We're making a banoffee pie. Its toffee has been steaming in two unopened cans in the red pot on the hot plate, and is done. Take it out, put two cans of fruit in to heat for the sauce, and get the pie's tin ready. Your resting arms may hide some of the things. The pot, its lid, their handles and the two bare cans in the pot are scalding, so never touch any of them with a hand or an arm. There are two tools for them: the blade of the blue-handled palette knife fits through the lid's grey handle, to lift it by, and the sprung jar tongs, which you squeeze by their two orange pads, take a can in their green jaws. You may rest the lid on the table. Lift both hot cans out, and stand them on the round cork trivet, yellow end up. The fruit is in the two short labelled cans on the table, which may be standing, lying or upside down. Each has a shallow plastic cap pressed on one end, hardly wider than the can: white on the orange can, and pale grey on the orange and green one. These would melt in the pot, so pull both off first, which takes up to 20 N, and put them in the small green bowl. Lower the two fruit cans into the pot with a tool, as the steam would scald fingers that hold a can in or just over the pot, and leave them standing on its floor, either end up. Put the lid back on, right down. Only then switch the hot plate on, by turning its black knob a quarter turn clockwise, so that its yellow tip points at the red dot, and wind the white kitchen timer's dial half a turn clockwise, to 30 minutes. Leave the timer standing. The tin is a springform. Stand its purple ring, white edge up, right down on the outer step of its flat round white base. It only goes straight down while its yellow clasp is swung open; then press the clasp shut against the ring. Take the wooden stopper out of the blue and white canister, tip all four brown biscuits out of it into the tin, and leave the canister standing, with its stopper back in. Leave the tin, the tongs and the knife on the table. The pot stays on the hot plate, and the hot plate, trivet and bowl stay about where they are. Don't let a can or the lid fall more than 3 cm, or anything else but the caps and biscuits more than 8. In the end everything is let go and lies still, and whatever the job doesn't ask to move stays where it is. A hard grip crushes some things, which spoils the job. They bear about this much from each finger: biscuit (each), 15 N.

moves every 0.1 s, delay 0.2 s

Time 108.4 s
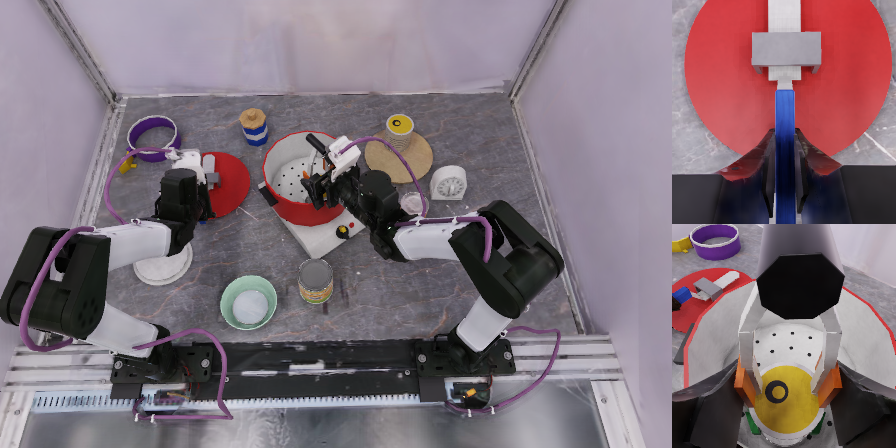C562 R490685380433509574574500567060 L422713381491557581599502510014

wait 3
R500496500499500499490
R500493499498500498490
R501483499497500498490
R501474499497500498490
R501457499
R499439500
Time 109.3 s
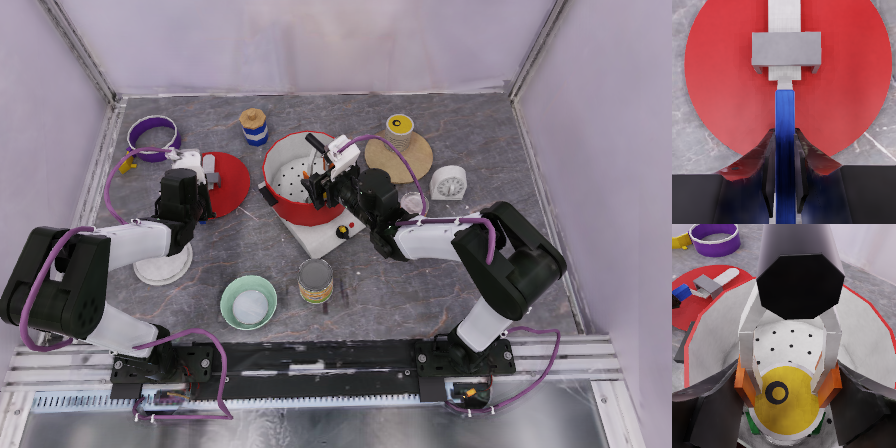C562 R490685380434512574574500567060 L422713381491557581599502510014

R497420502503500503490
R497425503506500505490
R498418503508501507490
R498422503509501508490
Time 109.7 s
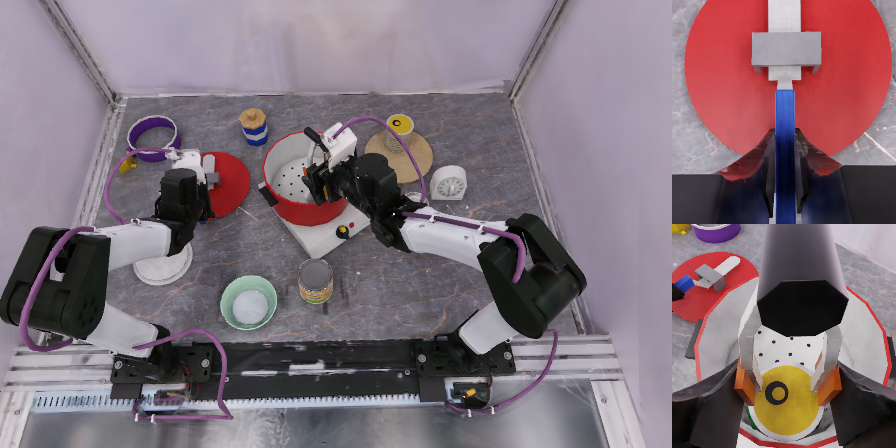C562 R491676379434521572574500567061 L422713381491557581599502510014

R498421504509501508490
R498428504510501509490
R499436503511501509490
R500446501511501509490
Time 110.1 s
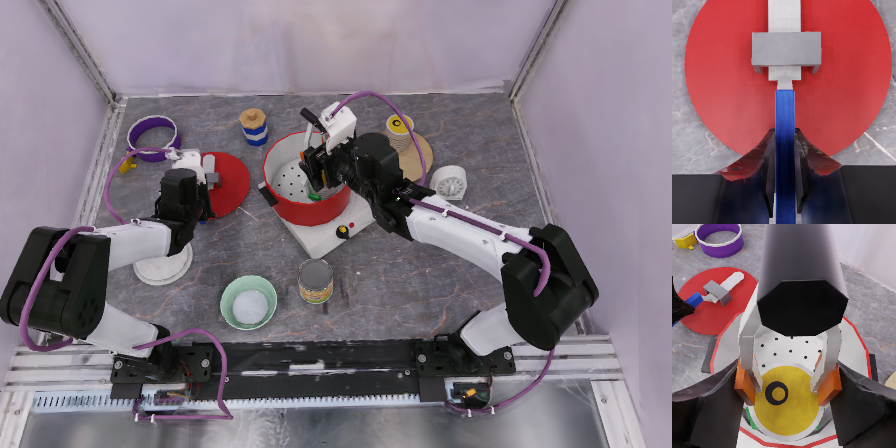C562 R490666380434521572574500567061 L422713381491557581599502510014

R501453501510501509490
R500453502510501509490
R500450503511501510490
R499452503511501509490
